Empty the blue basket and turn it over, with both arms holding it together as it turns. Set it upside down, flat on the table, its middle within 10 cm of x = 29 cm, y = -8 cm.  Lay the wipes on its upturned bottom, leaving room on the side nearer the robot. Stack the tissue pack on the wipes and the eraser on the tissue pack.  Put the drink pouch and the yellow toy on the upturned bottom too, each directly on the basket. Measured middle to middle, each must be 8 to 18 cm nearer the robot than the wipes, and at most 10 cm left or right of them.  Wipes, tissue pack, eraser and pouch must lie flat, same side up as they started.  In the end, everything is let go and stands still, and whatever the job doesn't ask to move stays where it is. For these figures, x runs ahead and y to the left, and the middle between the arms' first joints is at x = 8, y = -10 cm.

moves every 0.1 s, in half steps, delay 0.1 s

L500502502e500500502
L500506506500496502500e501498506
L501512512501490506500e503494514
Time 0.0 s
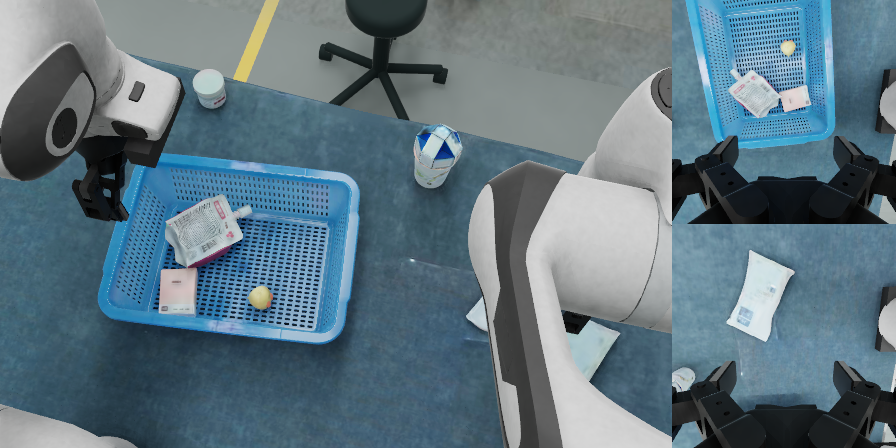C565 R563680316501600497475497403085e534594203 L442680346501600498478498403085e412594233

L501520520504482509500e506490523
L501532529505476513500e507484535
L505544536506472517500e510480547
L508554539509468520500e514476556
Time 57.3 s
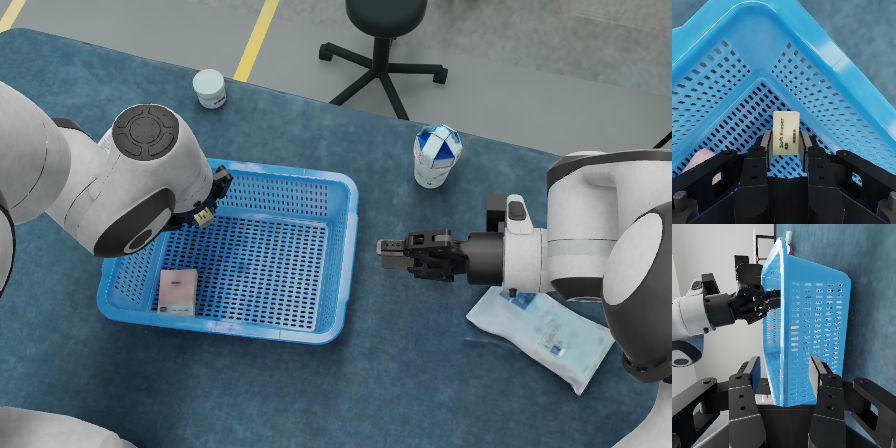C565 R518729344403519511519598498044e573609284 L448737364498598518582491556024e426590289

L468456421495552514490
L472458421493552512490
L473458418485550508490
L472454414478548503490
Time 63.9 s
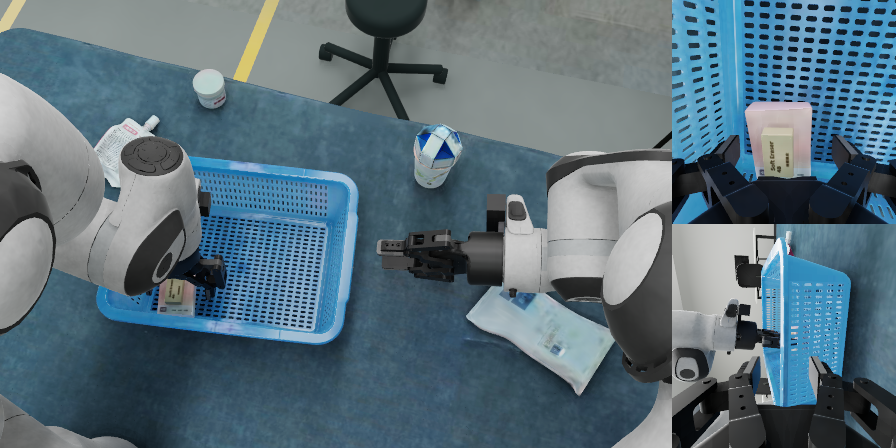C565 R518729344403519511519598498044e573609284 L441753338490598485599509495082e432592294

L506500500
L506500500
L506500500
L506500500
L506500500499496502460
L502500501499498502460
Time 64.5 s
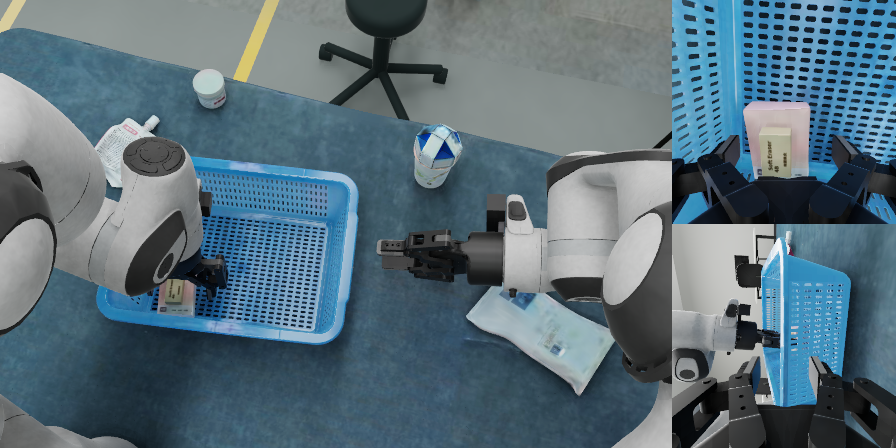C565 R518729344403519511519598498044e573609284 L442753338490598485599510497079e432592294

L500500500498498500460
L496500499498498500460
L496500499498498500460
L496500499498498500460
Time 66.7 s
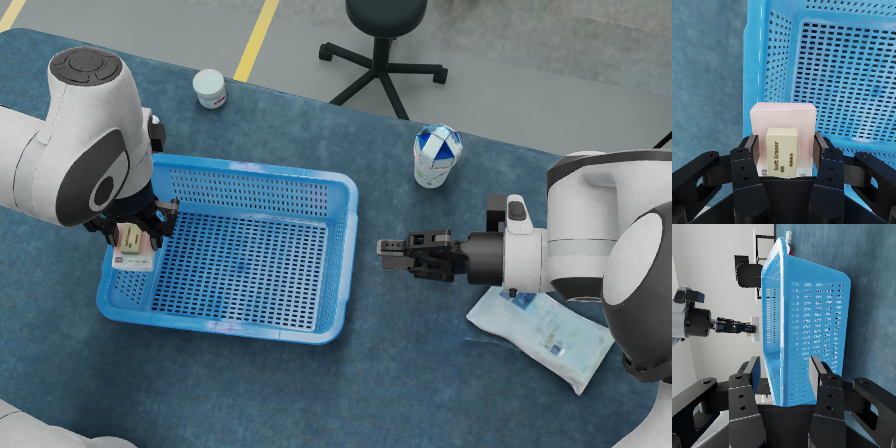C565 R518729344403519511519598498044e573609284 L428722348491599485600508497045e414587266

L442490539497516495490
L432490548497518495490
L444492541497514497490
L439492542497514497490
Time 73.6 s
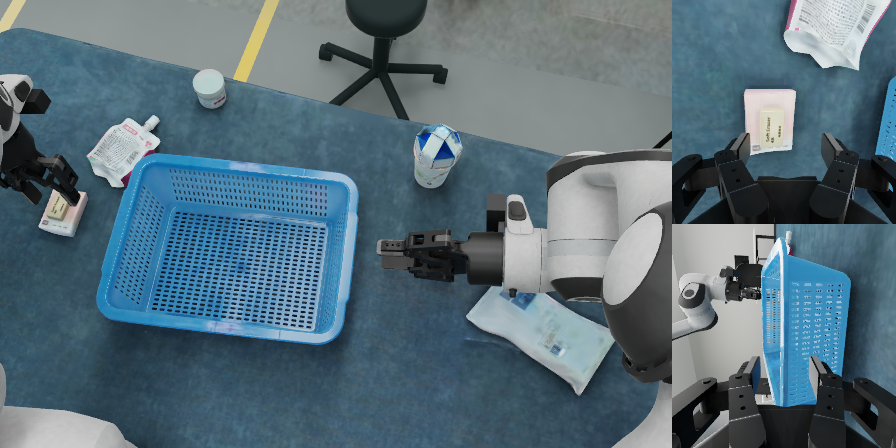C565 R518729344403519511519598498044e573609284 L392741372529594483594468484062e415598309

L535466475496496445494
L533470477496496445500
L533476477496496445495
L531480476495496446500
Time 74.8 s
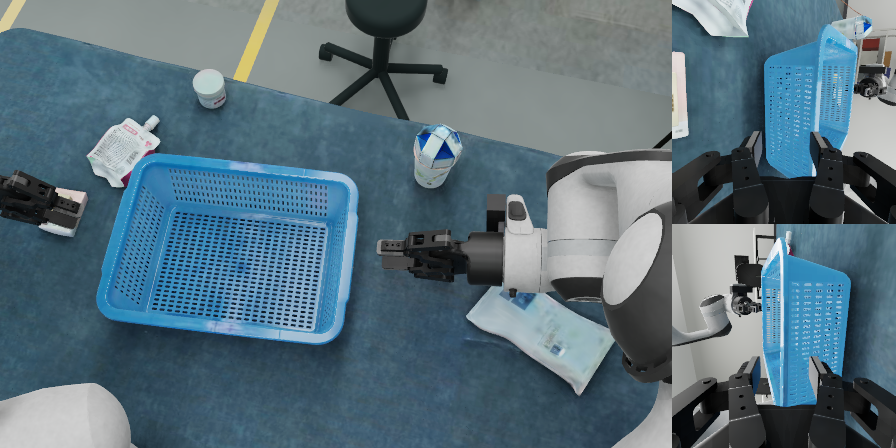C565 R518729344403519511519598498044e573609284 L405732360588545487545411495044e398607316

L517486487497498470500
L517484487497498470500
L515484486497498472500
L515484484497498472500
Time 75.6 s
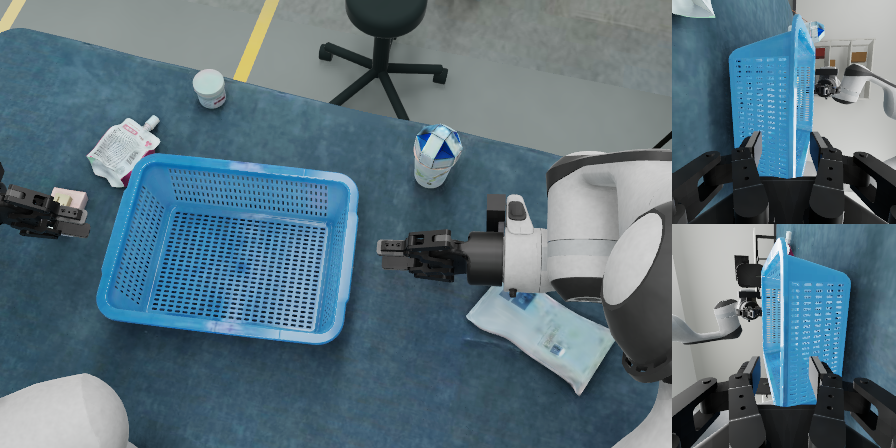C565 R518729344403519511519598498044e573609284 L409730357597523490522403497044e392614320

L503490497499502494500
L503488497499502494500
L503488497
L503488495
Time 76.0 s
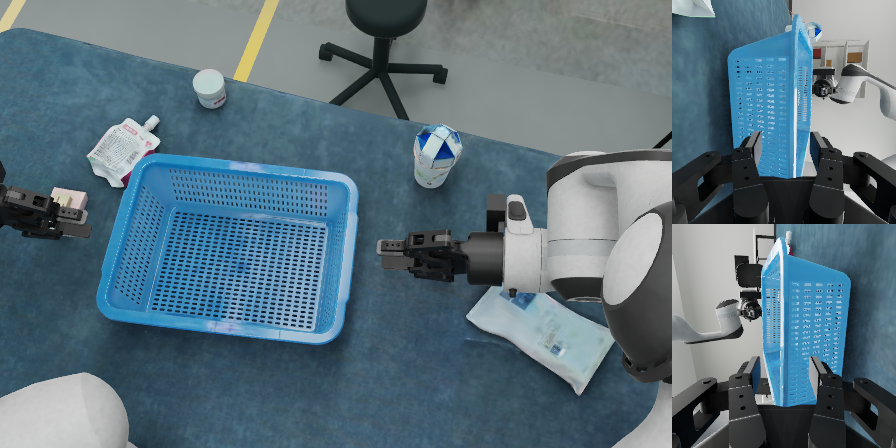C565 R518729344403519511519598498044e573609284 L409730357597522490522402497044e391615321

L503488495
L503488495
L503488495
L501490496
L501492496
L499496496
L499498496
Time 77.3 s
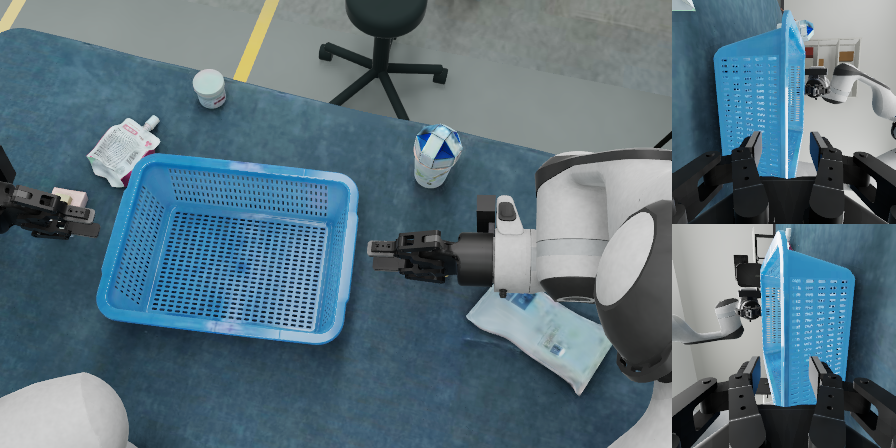C565 R512730344403520511519598496044e571609285 L415729356598517489517401498044e392615321

R452514506 L547518490500500508500
R470512505 L535514491500500508500
R481512507 L525510492502500508500
R489512507 L517508494502498508500
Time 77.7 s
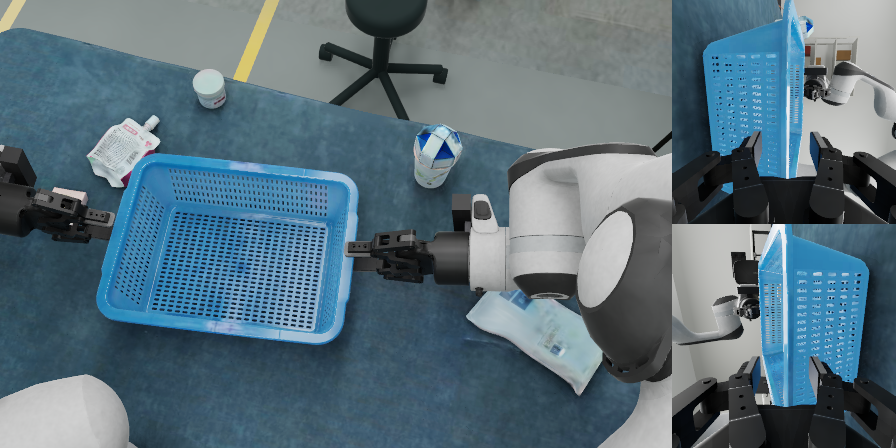C565 R506730344403521510520598496044e568609287 L420730356598516488516401499044e393615322

R493510506504504501500 L511508493502498510500
R493510506 L509508494502498510500
R493510504 L509506494502500510500
R493508504 L509504494502500510500
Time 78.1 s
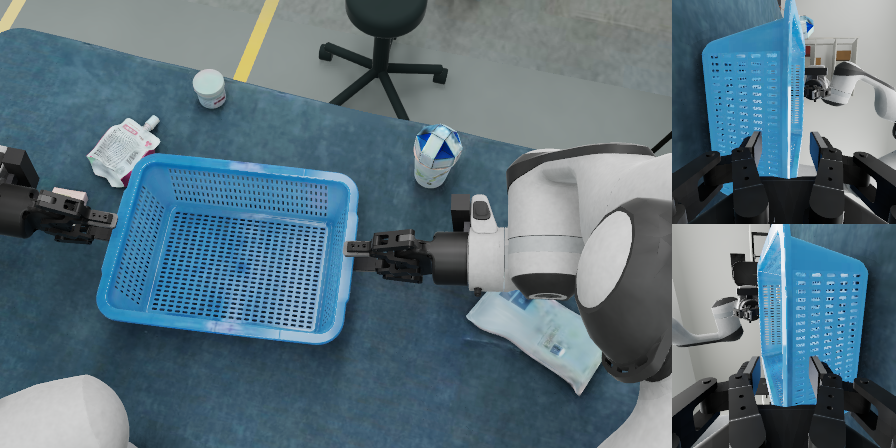C565 R506730344403521510520598495044e568609287 L420731356598516488516401499044e393615322

R491508504 L509504496502500510500
R491508506505502503460 L509504496502500510460
R493508506505502503460 L509504496502500508460
R493508506505502503460 L509504494500500508460
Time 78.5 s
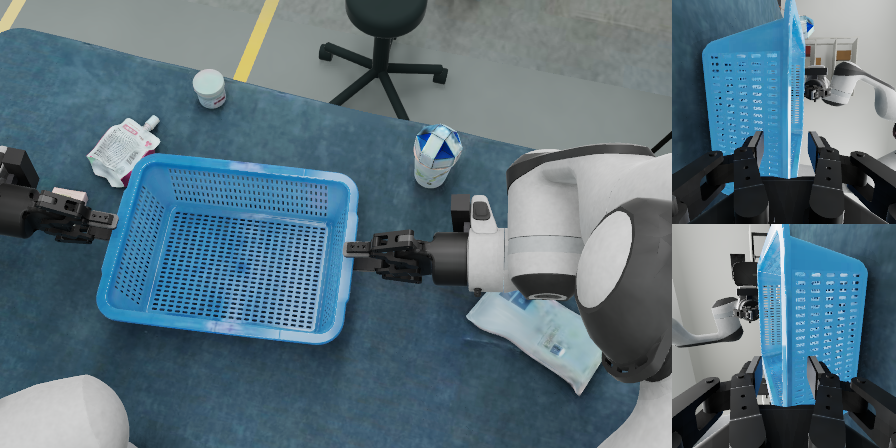C565 R506730344403521510520598495031e568609287 L420731356598516488516401498032e393615322

R493508506505502503469 L509504494500500508468
R493508506505502503478 L509504494500500508477
R493508506505502503488 L509504494500500508486
R493508504502502501493 L509506494501500510493
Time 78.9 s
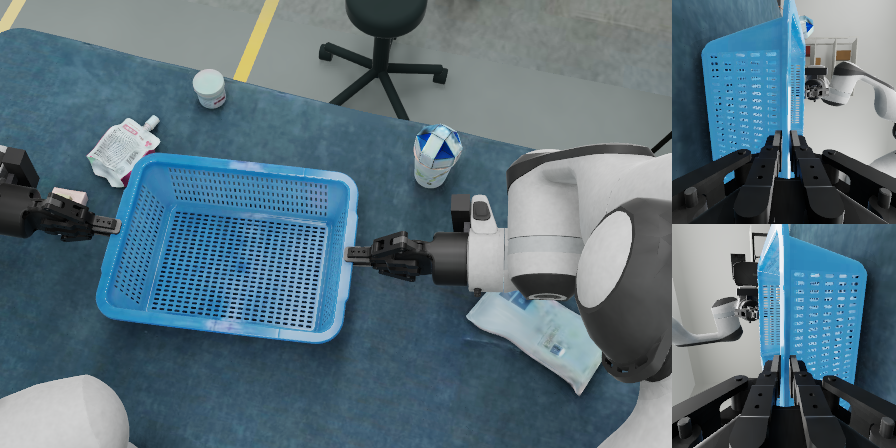C565 R506731345403521511521598497008e568609287 L420731356598516488516401498007e393615322

R493506504500502502493 L509504494500500508493
R493504504500502502493 L509504494500500508493
R493504504 L509504494500500506493
R493504504 L509504496
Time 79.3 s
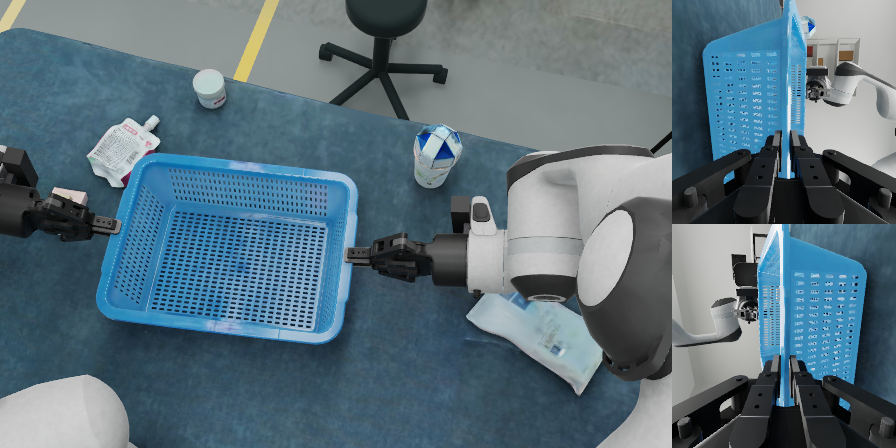C565 R506731344403521511520598497008e569609287 L420731356598517489517402498007e394614321

R493504504 L509504496
R493504504 L509504496
R493488504 L509490496
R493474504 L509474496
R496446499 L512448491
R499420494 L515424488
R506406482 L523414478
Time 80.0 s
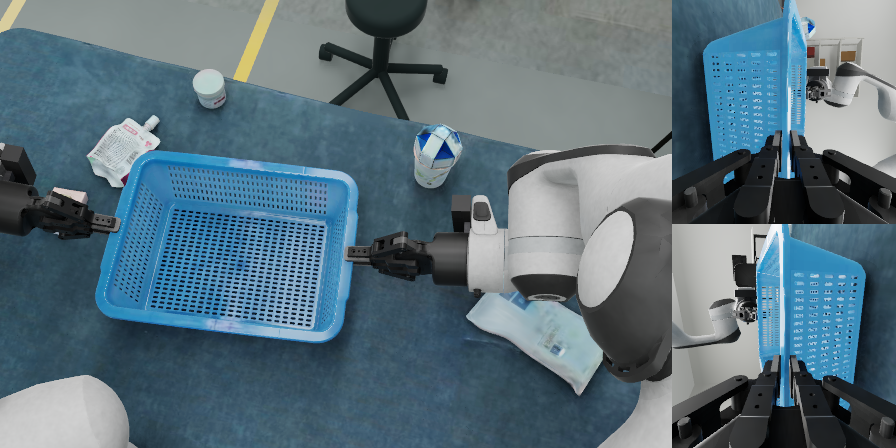C565 R506729345403520512520598499008e568607285 L420727356598519489519402497007e395610318

R511400468 L529412468497504503493
R507420469 L525432469
R502442475 L518454473494504500493
R496462483 L513474478494504500493
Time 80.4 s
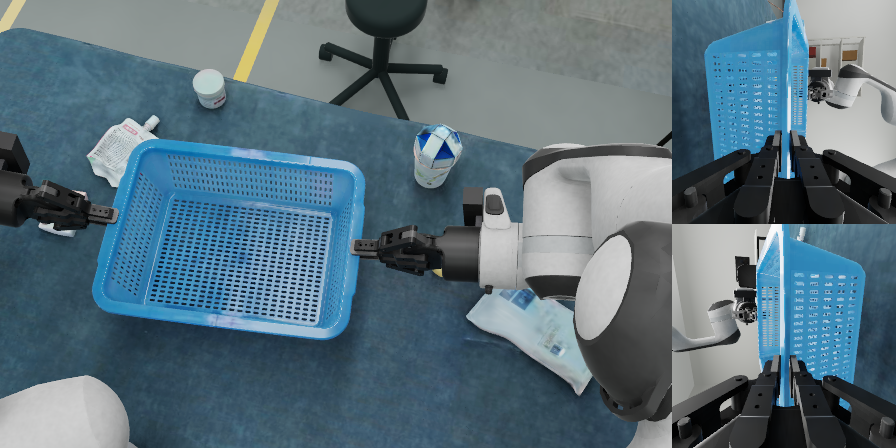C565 R509720343403520513521598500008e565602279 L423718354597521489520402495007e398604312

R493474487 L508486482494502500493
R491478490495500503492 L507490486493502498493
R490478492495500503492 L507490488494502500493
R490478494 L507490488494504500493
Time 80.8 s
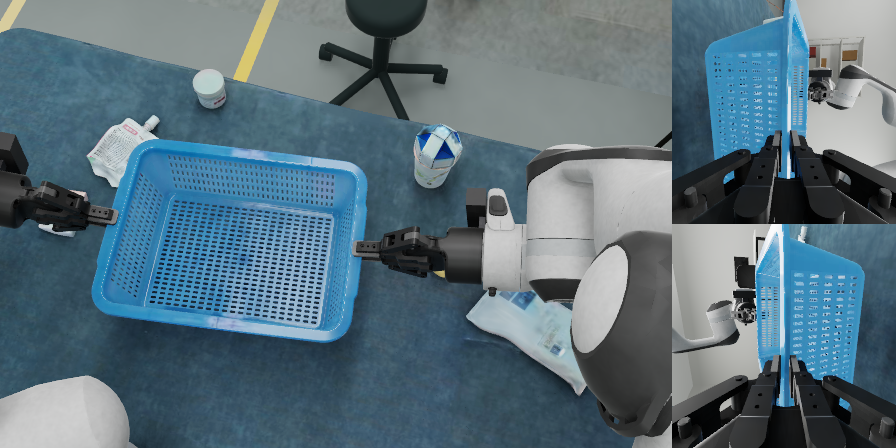C565 R509719342403521513521598499008e564600277 L423718353597521489520402496007e399603311

R490478494 L508490490494504500493
R490478494 L508490490496504499493
R495474489485500506492 L511486485483504498493
R499470482474502511492 L515482480472504497493
R502468477460502514492 L519478477458504496493
R506466474453502518492 L522474474449504494493
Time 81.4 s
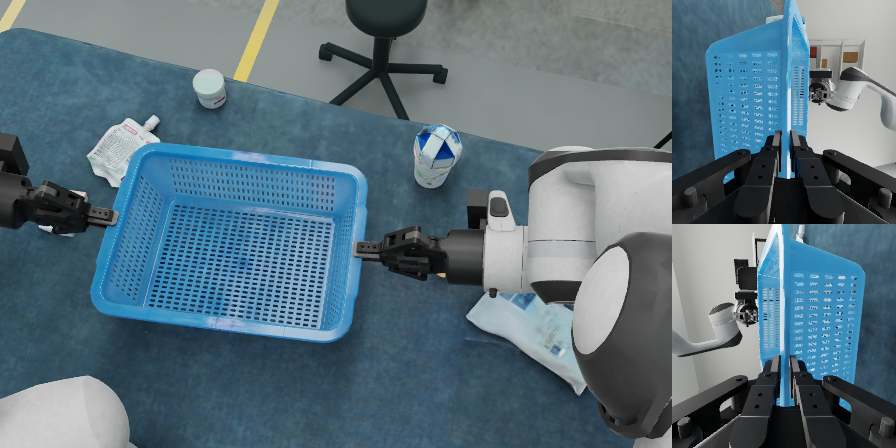C565 R509718341403519513518598490008e564600277 L423717352597520488521402504007e399603311

R509470471449500519492 L526474473445504493493
R509474469445498520493 L526476473442504492493
R510482467445498520493 L526480471440504490493
R508486465443498521493 L526484471438502491493
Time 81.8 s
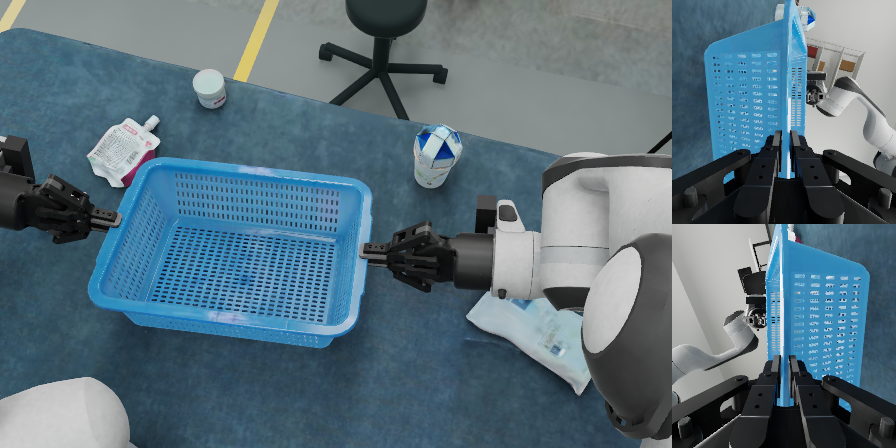C565 R512715339402514513509594466007e566600276 L426715350598516485520406529007e399603311

R508490465444500522493 L524488471438502491493
R506494466444500522493 L524490471438502491493
R506496466444500522493 L524490473438500491493
R508498467444500522493 L524488473438500491493
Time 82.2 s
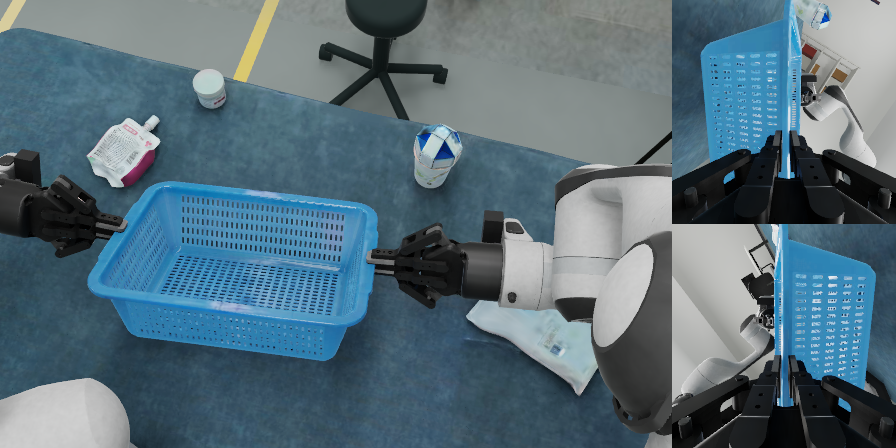C565 R514715336401509514499582443007e567601276 L428716347598511483518418554007e399604313

R508496467444502522494 L525486475438498491493
R508496467444504524494 L525486477439496489493
R510496467444504524494 L526484479439492489493
R508496467444506524494 L526484481439492489493
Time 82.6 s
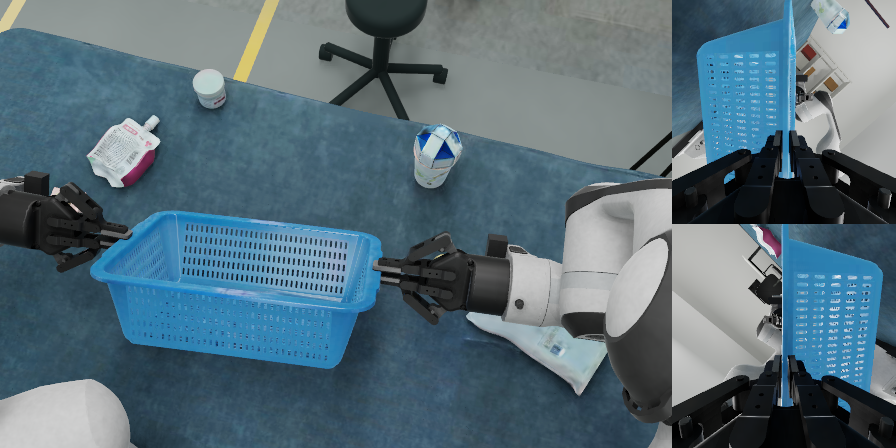C565 R516715332402504517489564424006e570602276 L430716344599506484516436575007e399606314

R509494469444508524494 L524484482440490490494
R509492469444510522494 L525484483440490492494
R507490471446512522494 L523484484441488494494
R507488471446514522494 L523482484441488494494
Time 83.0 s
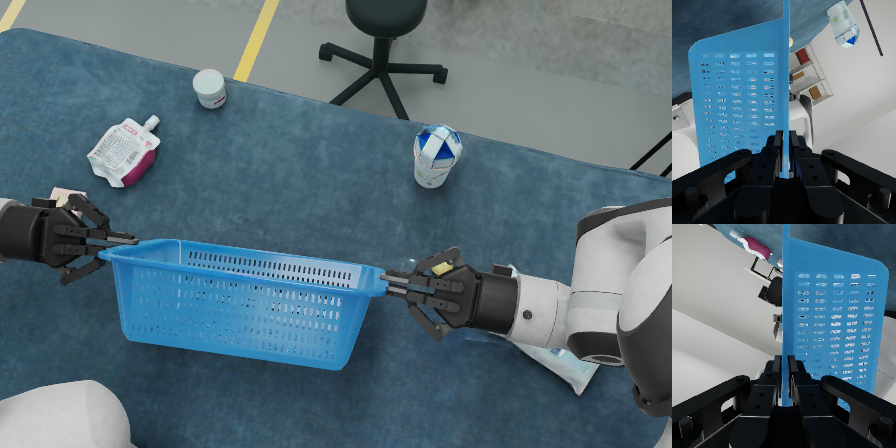C565 R518716329403501522480540411006e572602275 L432716342599501490510460591006e398606315

R508486473445514520494 L522482482441488496494
R510484475445516520494 L524482482440488499494
R512480474445516518494 L526480481440488501494
R514480474444516516494 L526480481441488505494
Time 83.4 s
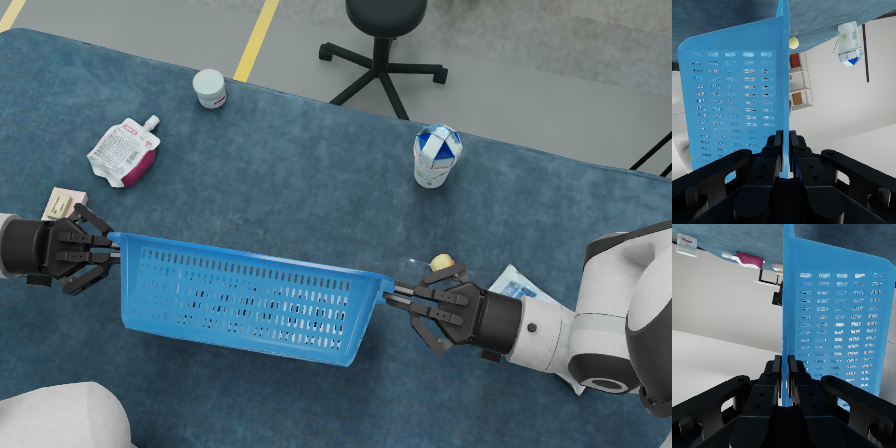C565 R519717326405500530470513406006e572602274 L434717340600500497503486599006e399605314

R514482476444516514494 L526482481442488506495
R513486476445516512494 L527486483444486508495
R513490476445516510494 L525492483445484510495
R512494474444516508494 L525494483445484510495
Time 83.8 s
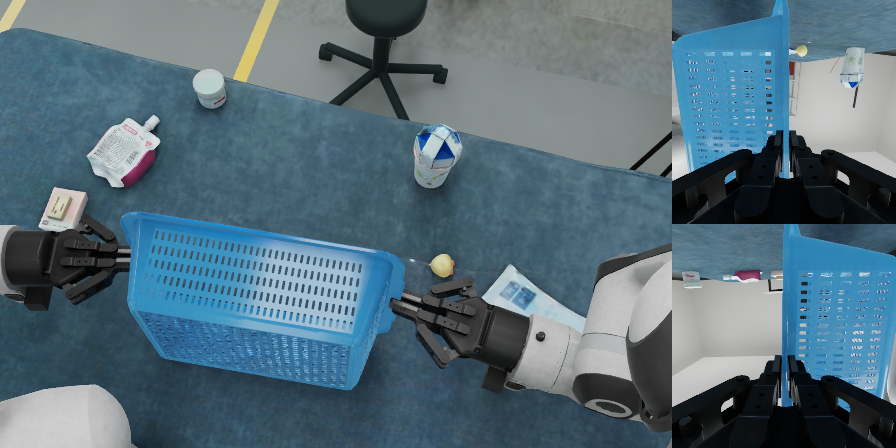C565 R521717323407503537463486408006e570599270 L436717337600504502498514599006e401602310

R512496474444516506494 L525496483443484512494
R512498474444518506494 L525498483444486514494
R512504474443518504494 L525502485446486514494
R514508474443516504494 L523508486446486516494
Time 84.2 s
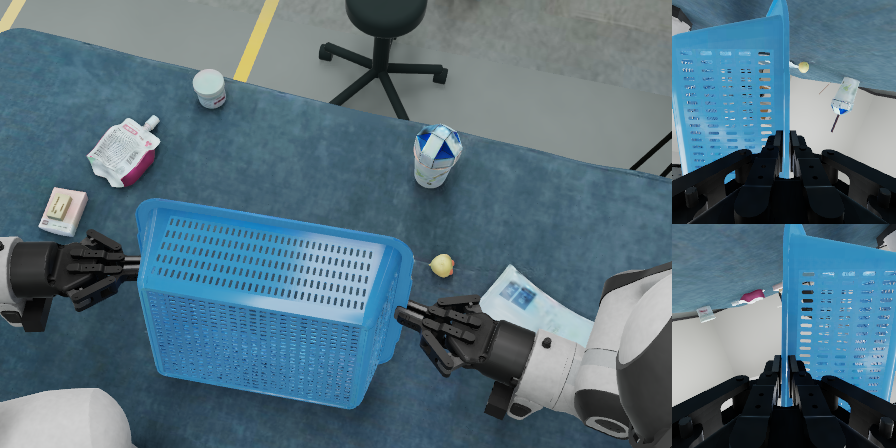C565 R523719320410512543456461419007e566596266 L438719335599512506489539591006e404598305

R512512474443516504494 L523512486447486518494
R513516476443516502494 L523514486447486518494
R511518479443514502494 L522514488447486518494
R510518481443514502493 L518514489447488520494
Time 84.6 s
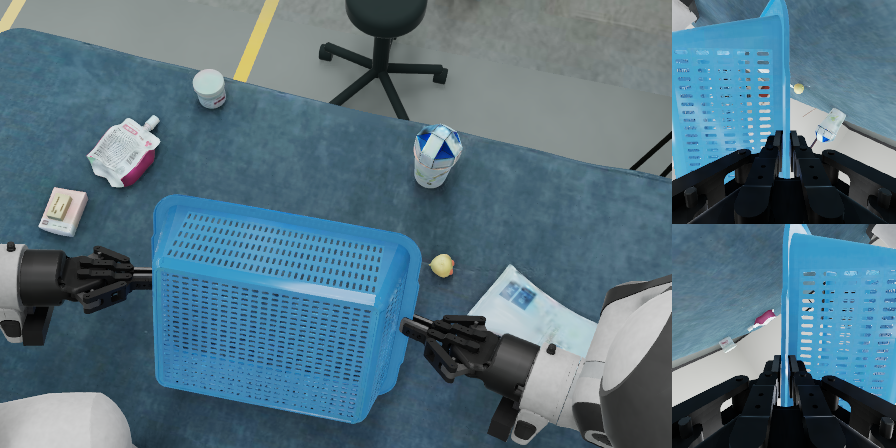C565 R526723316413523544452440437007e562593262 L440723332597524507480560577007e407595300

R507528486442512500493 L516524492449488519493
R505538488444510500493 L515534494450488521493
R504546491444510498493 L512544497450488521493
R502554493442508498493 L510550499448490521493
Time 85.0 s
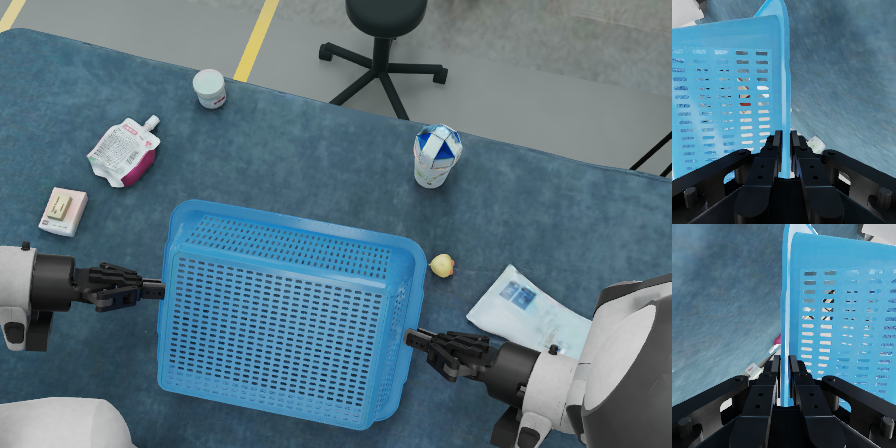C565 R527729314416535541449425458007e560592261 L442729330593536504469575558007e410593297

R501558496442508498493 L509554504448490523493
R500562500442506498493 L508558506448492523493
R501570504442504498493 L508564508448492523493
R500570508444502500493 L506564509452494520493
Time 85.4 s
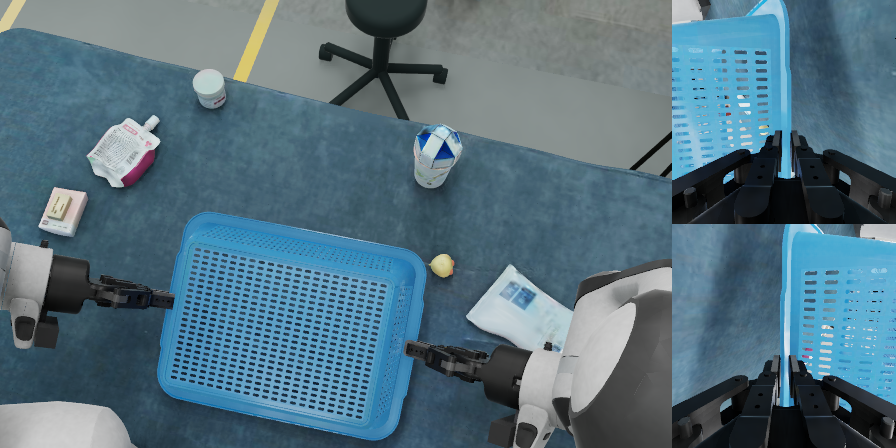C565 R528737312419547534445418483008e559593263 L443737329588548497457582538008e412594300

R498558509457500501493 L505554511460496514492
R496552509463498501492 L503550512468496512492
R496546509469498502492 L503546512471498509492
R498542507471496501492 L505542511475498508492
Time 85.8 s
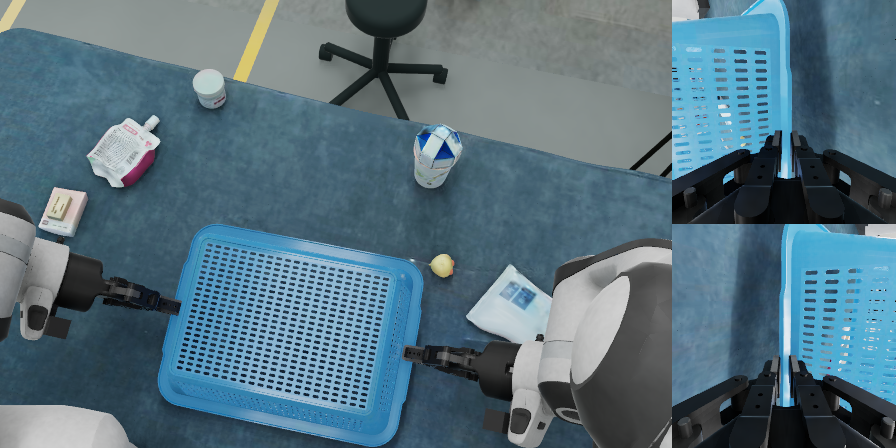C565 R528744312420553527444417499008e561596269 L442743329584554490449583523008e414596305

R498538509476496502492 L505536511479498507492
R498532509480496501492 L505532511483498504492
R498530509482496502492 L505528511484498504492
R500530506484496502492 L505528511486498503492
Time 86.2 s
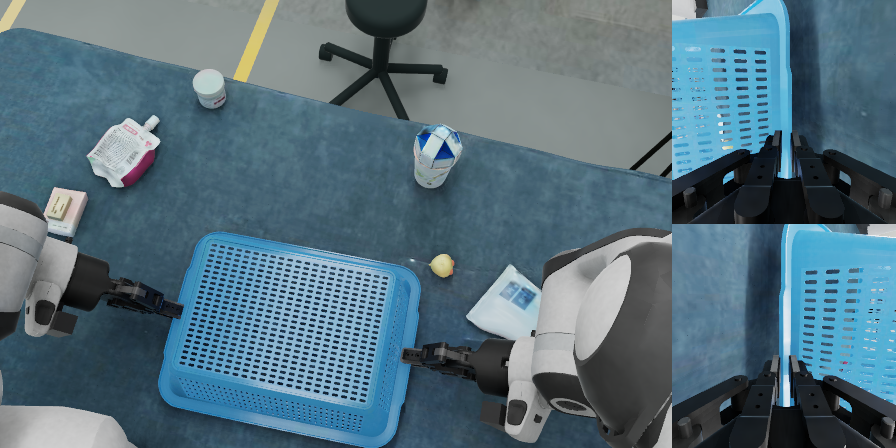C565 R527748312420555522445417506008e563598273 L442747329582556487447583517008e416599310

R500530506484496500492 L507528513486498503492
R500526506485496500492 L507524513486500503492
R500520508488496501492 L507518513490500502492
R500514508490496501492 L507514513492500502492
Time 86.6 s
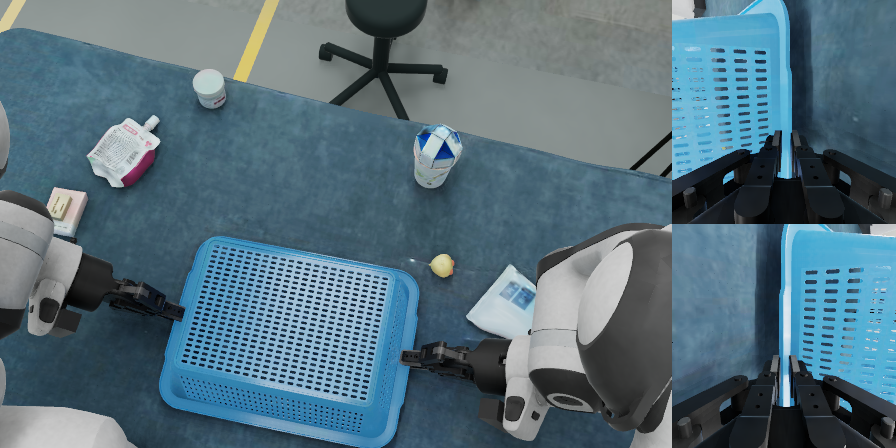C565 R527750312420556520445417510008e564600276 L442750329581556484445583513008e416600312

R500510506492496502492 L507510511
R500508506494496500492 L507508511
R500508506494496500492 L506506509
R500506506494496500492 L506506509
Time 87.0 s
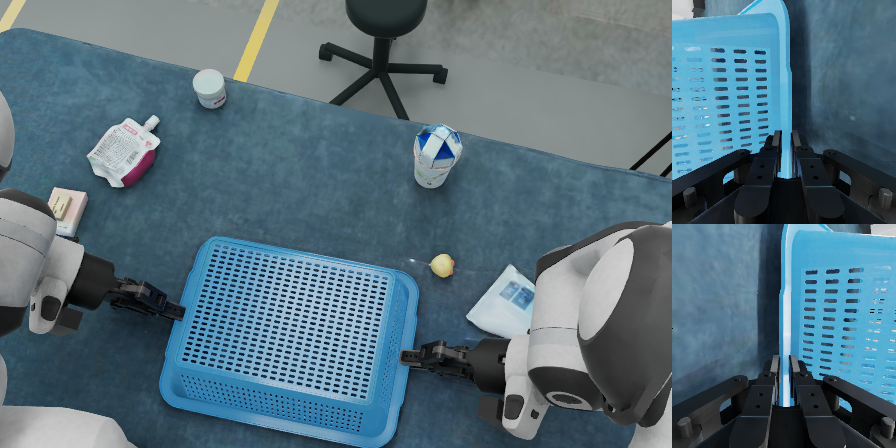C565 R527751312420556520445417511008e565600277 L442751329581557484445582513008e416601313

R500506506494496501492 L506506509
R500506506494496501492 L506506509
R500506506494496501492 L506506509
R500506506494494501492 L506506509
R499506504494494501492 L506504507
R497506503496494501492 L503504505
R496504501496494501492
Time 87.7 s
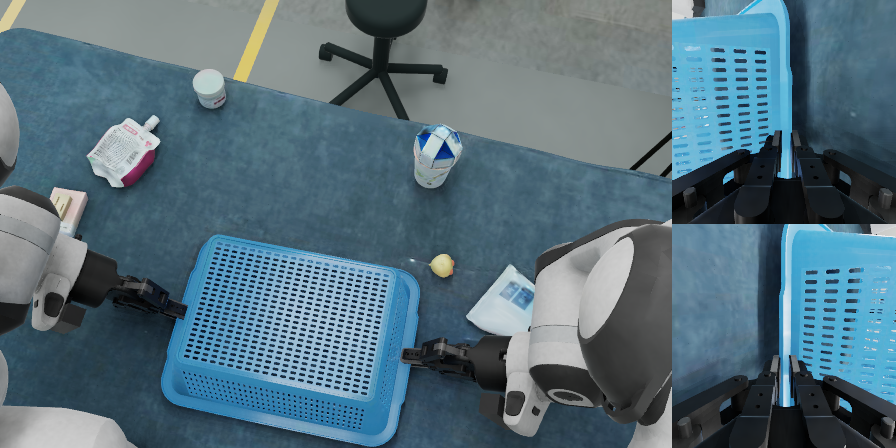C565 R528751313420556519445417512008e565601277 L443751330580557483444582512008e417602314

R496504499
R496504499
R496502499
R496502499
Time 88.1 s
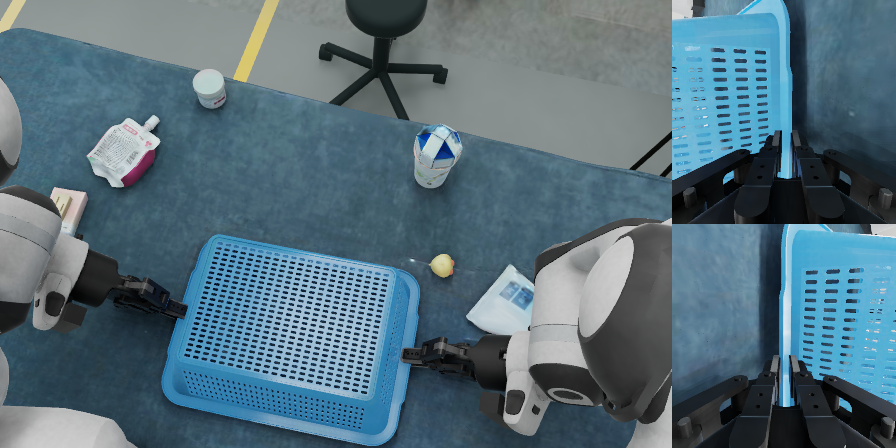C565 R528751313420557519445418512008e565601277 L443752330580557483444582511008e417602315

R496502499
R496502499
R496502499
R495502497
R495502495
R495502495
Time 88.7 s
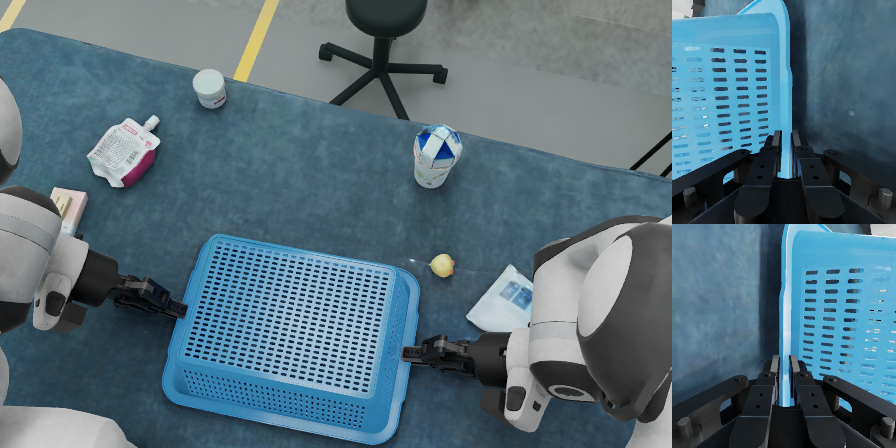C565 R528751314419557517445418512008e565601277 L443752330580557483444582511008e417602315

R494502493
R494502493
R494502493500498500514 L502496500501500498514
R494502493500498500511 L502496500501500498511
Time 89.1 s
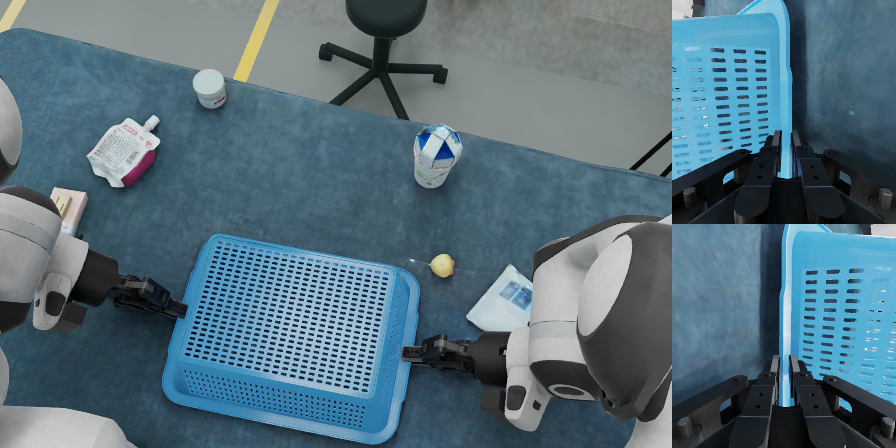C565 R528751314419557517445418512008e565601278 L443752330580557483444582511009e417602315

R494502493500498500511 L502496500501500498510
R497500497 L501496498
L501498496
L501498496
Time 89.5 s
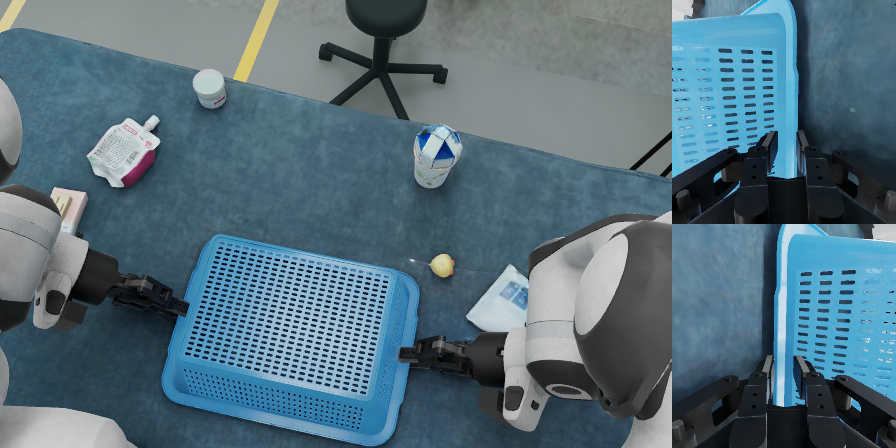C565 R528752313420557516444418512019e565601278 L443752331581557483444582511019e417602315

R498496499 L501498496
R498496499 L501498496
R498496499 L501498496
R498496499 L501498496
R498496499 L501498496
R509494496 L489496497
R523494494 L475494500
R539480490 L460482504
R555468490 L442470506
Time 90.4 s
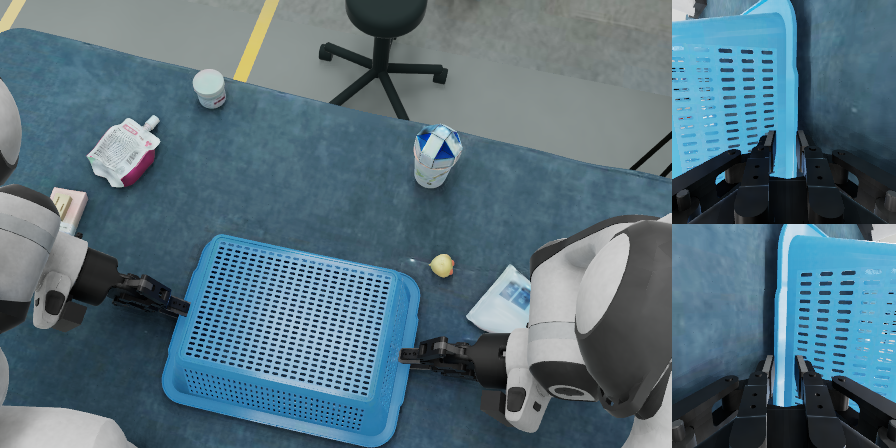C565 R528752312419556515445417511019e565601277 L443751330581555483446583511019e416601314

R561430495 L435434512
R564394498501506498500 L436398516
R569402505503506495500 L453380516508502508500
R576424506502506491500 L469374514517506510500
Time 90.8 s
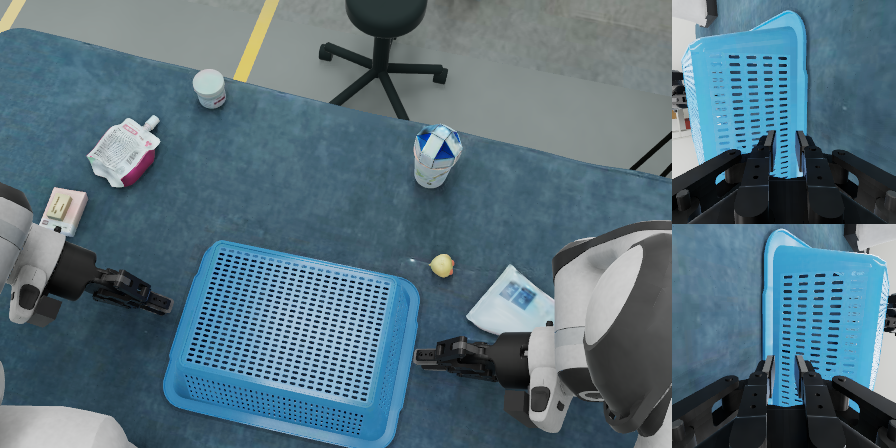C565 R535743311417554513447416511019e564597271 L435742331582554481447584513019e414597306

R562454501502506491500 L483400506517506510500
R564474500500506492500 L500406498523510511500
R568486499500504492500 L507408494526514512500
R569488503500504494500 L508418492526514512500
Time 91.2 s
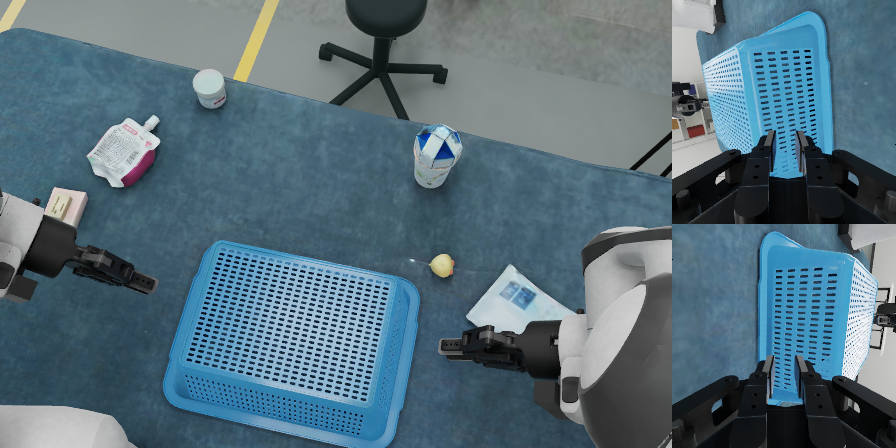C565 R542738312419557513444418510019e561593264 L435728333580557482448581526019e413590288

R587486511500504492507 L521428495528520512500
R601482518500504492507 L536438495528526512500
R587484517500504492505 L530460497521522511500
R594484520500504492500 L541474498521528511500
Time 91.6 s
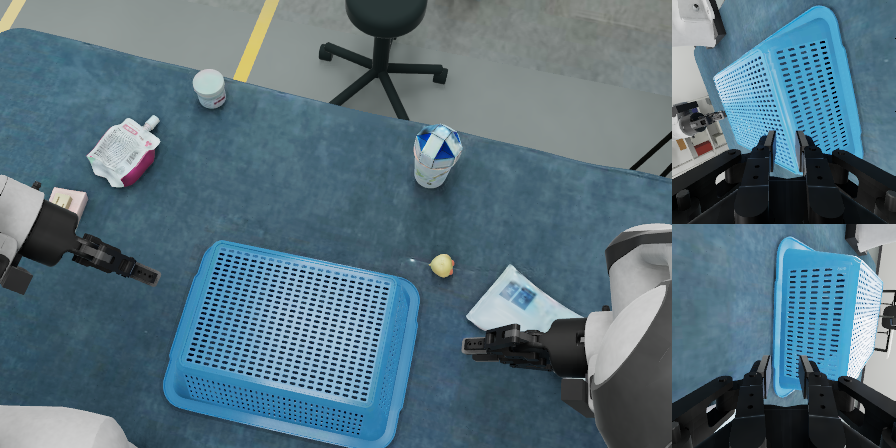C565 R552736313421560513441420510026e563593263 L440718332577561480451576543019e414587273

R598486519500502492500 L545486499522532513500
R582490514500502494500 L533496500519528512500
R591492516500502494505 L544504501522532513500
R599494514499502494505 L553510505526534512500
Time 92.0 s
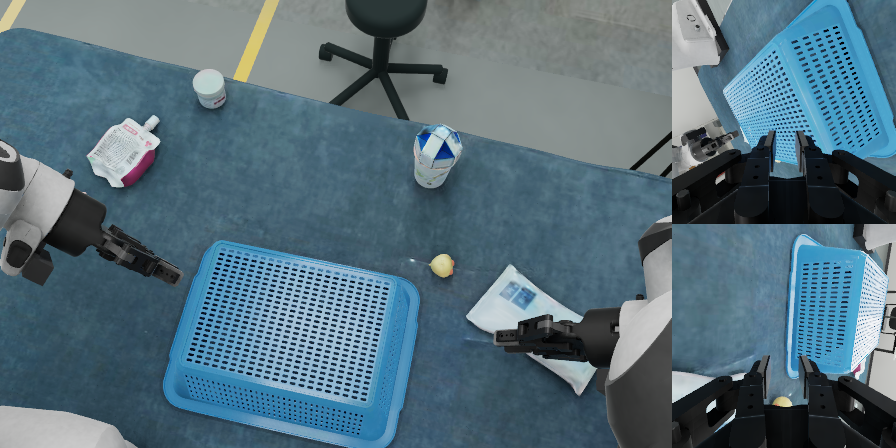C565 R562734315423563512438422509027e564594262 L449715331573563473458572555019e415587268

R583498512 L539512509523528511500
R593496516499502494500 L552512512525530510500
R601496516498502492500 L560510518529532509500
R586496513499502494500 L547508521527524508500
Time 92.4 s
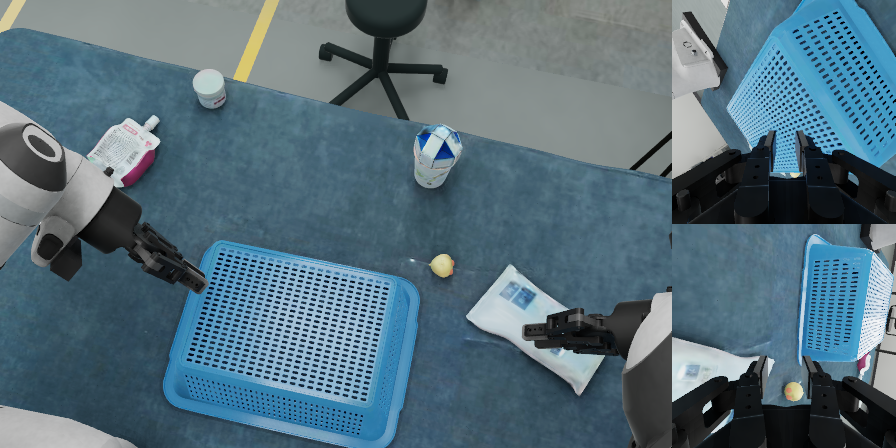C565 R572733316425565511436424509031e567595263 L458716329566567466468566568019e417586268

R593496516499502494505 L555508523529528507495
R601494516499502494505 L562508526531532507495
R585498511 L548508525526524506500
R594496513499502494500 L558508527526528506500
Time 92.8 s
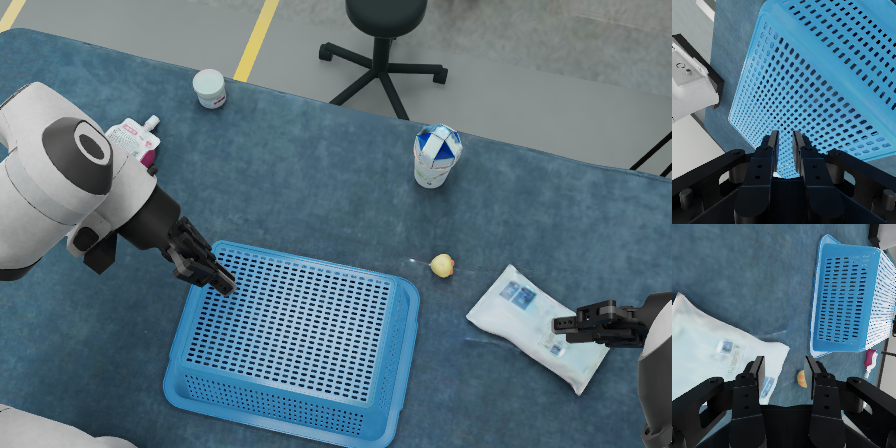C565 R583731318427567510433426508036e570596264 L468716328560571463480558579014e418586268

R600496514498500492500 L565510527528532505500
R585498511499502494500 L552512528524524506500
R595496515499502494506 L561514530526528506500
R602496513498500492506 L569516530528532505500
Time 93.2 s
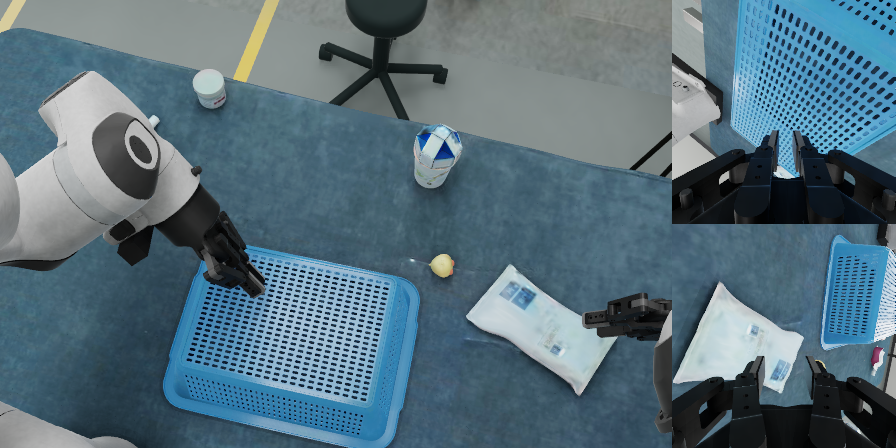C565 R592730320428569509431428508038e573598265 L477716328553575461492551586014e421586269

R587496511499500494505 L555516531524526504500
R590508512498500492500 L566514531526528504500
R590522512499500490500 L574516533528532503500
R574522508498500492500 L558514533524526504500
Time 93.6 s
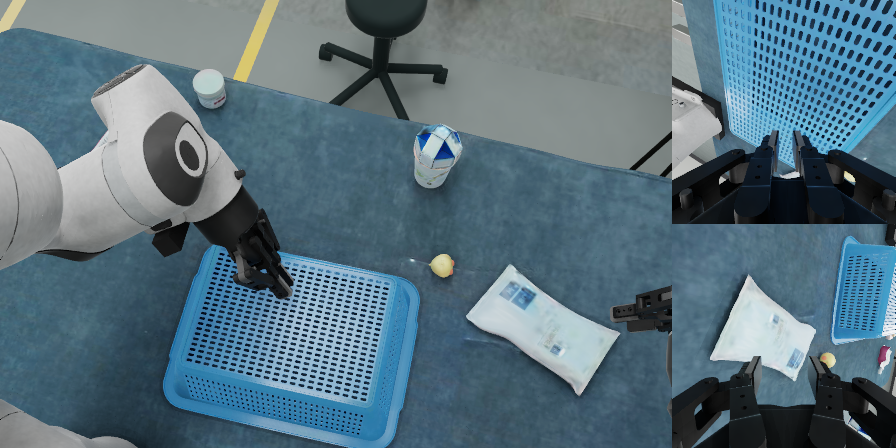C565 R602730321431572507428430507043e576600268 L486717328546579460507542590014e424587272

R568532508498502492500 L566514533526530504496
R564538507500502492500 L573514535528534505500
R552532503500502494500 L554514536526526504500
R546540503500502494500 L565514535526530504500
